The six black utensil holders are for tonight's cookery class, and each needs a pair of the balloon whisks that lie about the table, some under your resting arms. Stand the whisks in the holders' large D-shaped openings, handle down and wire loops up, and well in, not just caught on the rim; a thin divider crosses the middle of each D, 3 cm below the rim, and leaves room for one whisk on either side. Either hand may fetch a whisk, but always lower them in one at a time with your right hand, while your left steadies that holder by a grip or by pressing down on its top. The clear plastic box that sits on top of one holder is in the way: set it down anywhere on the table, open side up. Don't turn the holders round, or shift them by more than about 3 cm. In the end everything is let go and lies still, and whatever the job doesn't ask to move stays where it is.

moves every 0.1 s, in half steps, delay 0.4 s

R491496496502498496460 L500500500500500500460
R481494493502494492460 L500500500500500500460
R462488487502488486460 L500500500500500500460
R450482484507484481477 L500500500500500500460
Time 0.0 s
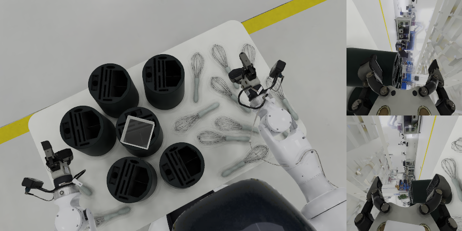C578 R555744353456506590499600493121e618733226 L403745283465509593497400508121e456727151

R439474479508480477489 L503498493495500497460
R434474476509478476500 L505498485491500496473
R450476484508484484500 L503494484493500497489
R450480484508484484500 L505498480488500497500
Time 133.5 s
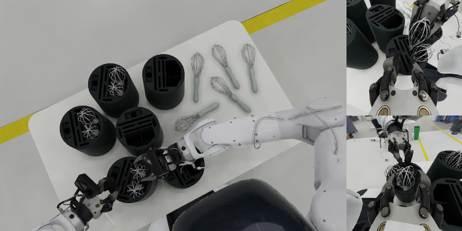C578 R472740256410520461461506592048e603704288 L458747250563546563576479438021e410666151

R503506495 L500508496
R502504496 L500508496
R502504496 L500508496
R502502496 L500508496
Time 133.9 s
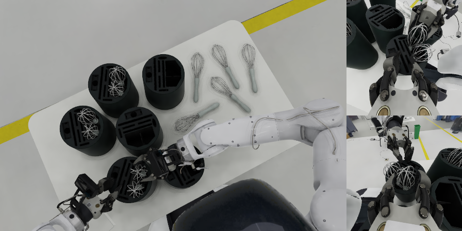C578 R472743255410521461461506592048e603705288 L458747250563546563576479438021e410666151

L500508496
L500508496
L500508496
L500508496
L500508496
L500508496
L500508496
L500508496
L500508496
R502500501500500500521 L500508496
R502500501500500500521 L500508496
R500502500498500499518 L500508496
R500502500498500499505 L500508496
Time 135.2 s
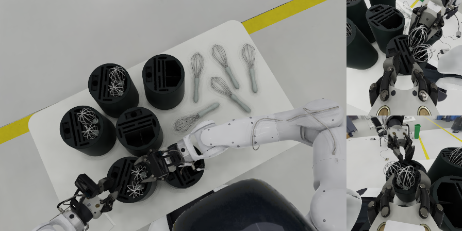C578 R472743255410521461461506592048e603705288 L458747250563546563576479438021e410666151

L500508496
L500508496
L500508496
R511490505 L500508496
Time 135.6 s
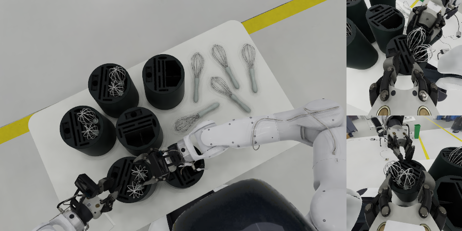C578 R472743255410521461461507592067e603705288 L458747250563546563576479438021e410666151

R520482509 L500508496
R538472522 L500508496
R553466533502500496500 L500508496
R538476528 L500508496
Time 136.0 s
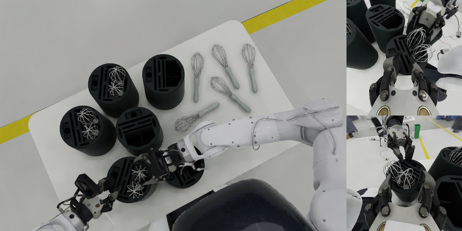C578 R473743254411521460461508592067e605704288 L458747250563546563576479438021e410666151

R538484533502500490500 L498498495
R551490537499496482500 L495486491
R560488552501498478500 L493476490
R534490536501500487500 L496482498
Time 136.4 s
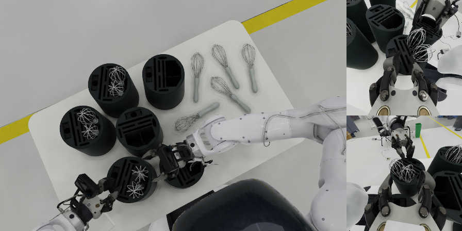C578 R481738259411522460461508592068e612699288 L458747250563546563576479438021e411665151

R532498537500498485500 L500478513500502500500
R547508542499496473500 L501466527499504502500
R540506547502500477500 L500466529
R537508544502500477500e512484499 L507470543501508503500
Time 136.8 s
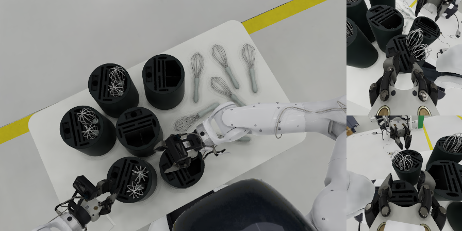C578 R490737265415533458460514591068e618692288 L457744249563547562576479439021e411664149

R543518544498498471500e505484503 L513474559497512505500
R530510540500500480500 L509474553500508504500
R527510537503500479500 L509482553501508503500
R535516534501500474500 L510490564498510504500
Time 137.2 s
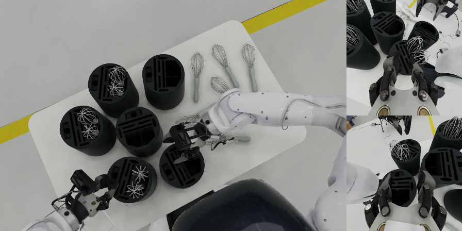C578 R499739272425548455461523589068e620687289 L457739253564549559574478437021e410664151

R530514536502500477500 L514486566498510504500
R529518533502500477500 L514488566498510504500
R531520534502500472500 L514494570498510504500
R527518532503500475500 L514494566500510504500
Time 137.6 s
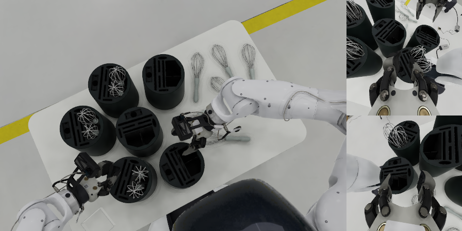C578 R506743279435560454465530589068e620684290 L459736265566552554571480432021e408670159

R524520533504502478500 L514496566498510504500
R530528531504502473500 L514498570498510504500
R527526528503502475500 L514498566499510502500e509532570
R525528527505502476500 L514502566498510504500e515530573
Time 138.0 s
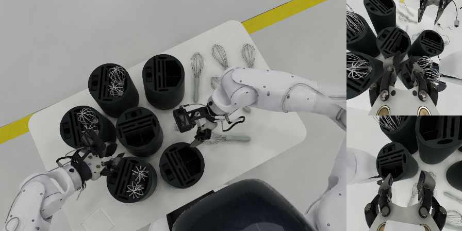C578 R512747285447571454471535589068e618681292 L462735278568555548566481428021e407676173

R529536529505502471500 L514508570498510504500
R523530522505502476500 L515504558499508502500
R521538521505502474500e475512506 L512510554499506502500
R528552524508504468500e468516507 L512518556497508503500
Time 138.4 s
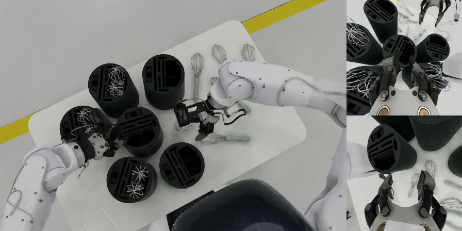C578 R518753291461581457479538590068e614680294 L464736290570558542561481423021e408681187

R517538515505504480500 L509514542497506503500
R518542508505502480500 L507512532499504502500
R526556514508504473500 L507520532499506502500
R523552508505502476500 L509520528
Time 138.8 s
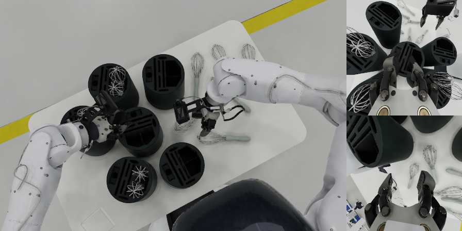C578 R524762296478589461489538592068e609680296 L467739302571560536557481420021e412685200

R514548502504502482500 L506520520
R511548501504502486500 L503520512
R512544497503502488500 L503522508498502499500
R509534500504502491500e479500503 L504518506
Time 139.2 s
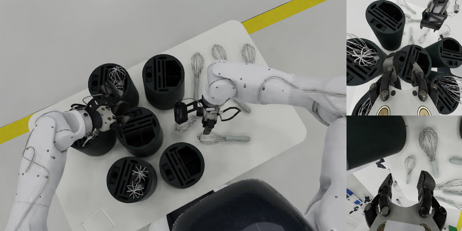C578 R529772298492593464497535593068e603683297 L468742308572561534554481418021e416686209

R503526497e483498503 L503516503
R500520496 L503514499
R499516497 L502512496e498494504
R501516494 L502510496e498492504
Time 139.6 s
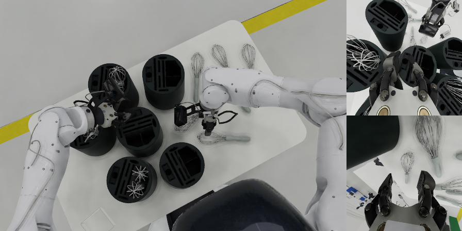C578 R531781297499594467501533594068e599685297 L468745310572561533554481418021e419688212

R500516496 L498508499
R500516496 L497508501
R500514496 L500508500
R501510498 L503508499
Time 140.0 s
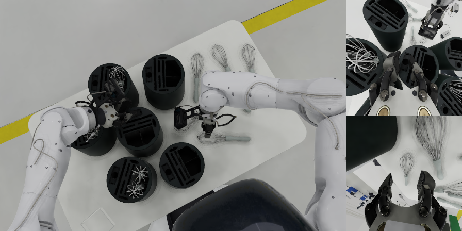C578 R531784297500595468501532595068e597686297 L469748310572561533553481418021e419688213

R500504500 L503506499
L502506496
L502506496
L502506496
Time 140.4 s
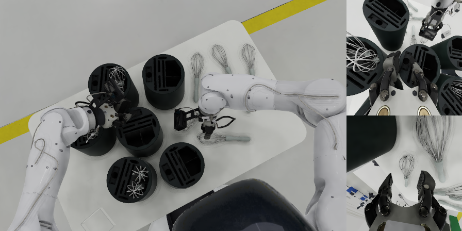C578 R531787296500595468501532595068e596687297 L469748310572561533554481418021e419688213

L502506496
L502506496
L502506496
L502506496
R498522495499500493500 L502506496
R497542492500500487500 L501506498
R499532488499500488500 L501506498
R500528487 L501506498
R502530490 L501506498
R506532487 L501506498
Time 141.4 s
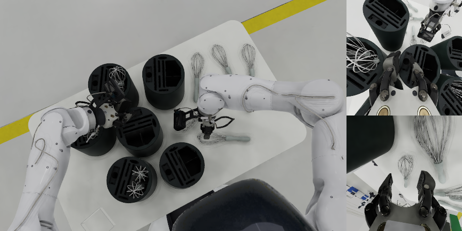C578 R531791295504595468503532595068e594689296 L469748310572561533554481418021e419688213

R502526490 L502506496
R502520492 L502506496
R502516492 L501506498
R503516493 L499506497
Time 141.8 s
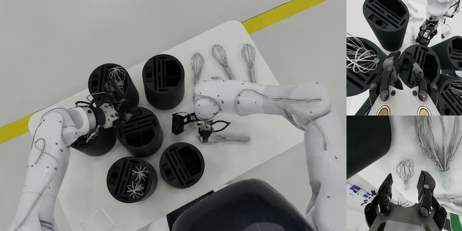C578 R531796293506594468504532595068e590692296 L469748310572561533554481418021e419688213

R503516493 L499506497
R503516493 L499506497
R503514495 L499506497
R502508496 L499506497
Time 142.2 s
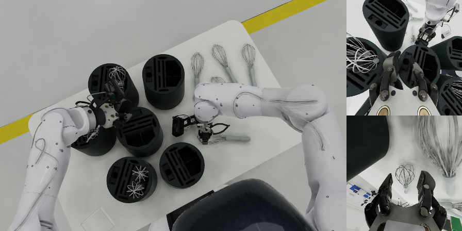C578 R531800292506594468504532595068e589694295 L469748310572561533554481418021e419688213

L499506497
L499506497
L499506497
L499506497
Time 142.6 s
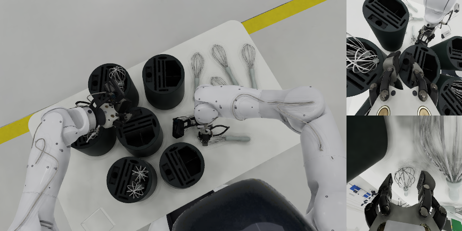C578 R531802291506594468504532595068e588695294 L469748310572561533554481418021e419688213

L499506497
L499506497
L499506497
R500500500500500500460 L499506497
R500500500500500500460 L499506497
R500500500500500500460 L499506497
R500500500500500500460 L499506497
R500500500500500500460 L499506497
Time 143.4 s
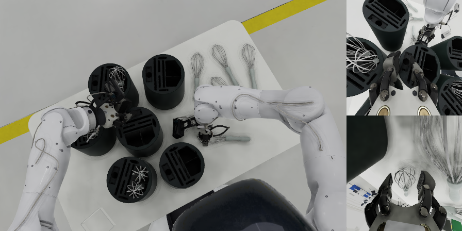C578 R531802291506594467504532595056e588696294 L469748310572561533554481418021e419688213

R500500500500500500460 L499506497
R501478503 L499506497
R502456505 L499506497
R491430514 L499506497
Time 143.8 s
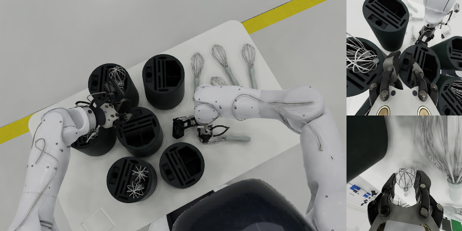C578 R531802291506594467504533594049e589695295 L469748310572561533554481418021e419688213

R483416517503502503490 L499506497
R463400518507504514490 L499506497
R450394517509506519490 L499506497
R441392517511508525490 L499506497
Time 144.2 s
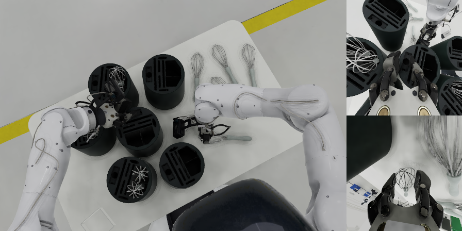C578 R532795291507594467504533594049e591691296 L469748310572561533554481418021e419688213

R440394516512508527490 L499506497
R438394511513510530490 L499506497
R437394508512510532490 L499506497
R437394504513508535490 L499506497
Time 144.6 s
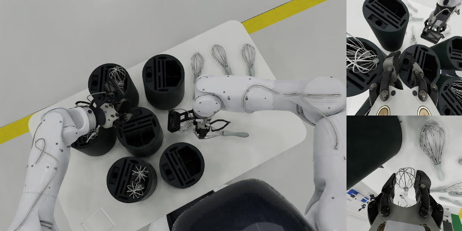C578 R522775294494596472504528596049e597683298 L469748310572561533554481418021e419688213

R437394502514510535490 L499506497
R440396496514510535490 L499506497
R441398495514510535490e528498493 L499506497
R442402493515510534490e523504493 L499506497
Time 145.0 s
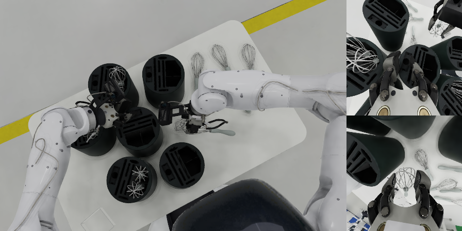C578 R509754296471594481505521598049e604677297 L469748310572561533554481418021e419688213

R441406488514510535490 L499506497
R443412485514510535490 L499506497
R446416484514510535490 L499506497
R445422481513510535490 L499506497
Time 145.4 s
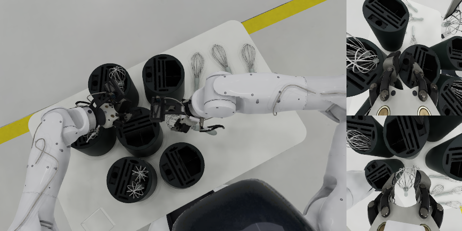C578 R497734295448585495509512599049e609674296 L469748310572561533554481418021e419688213

R446428479513510535490 L499506497
R444438474513508535490 L499506497
R444448469511508534490 L499506497
R445464470509508533490 L499506497
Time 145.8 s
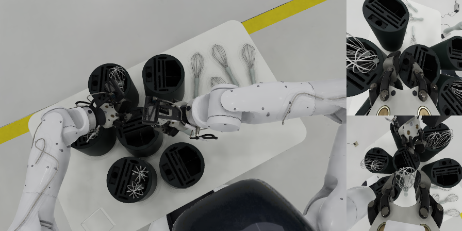C578 R485716293428569508516505599049e609675296 L469748310572561533554481418021e419688213

R452476471508506530490e467544500 L499506497
R465490475504504520490e472540498 L499506497
R470494479503504517490 L499506497
R472492485503504517490 L499506497
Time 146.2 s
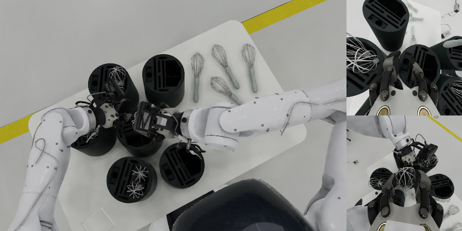C578 R473704289414547520523500597049e605679297 L469748310572561533554481418021e419688213

R477498487501502512490 L499506497
R482498492502502510490 L499506497
R485498493503504508490 L499506497
R486500491501502507490 L499506497
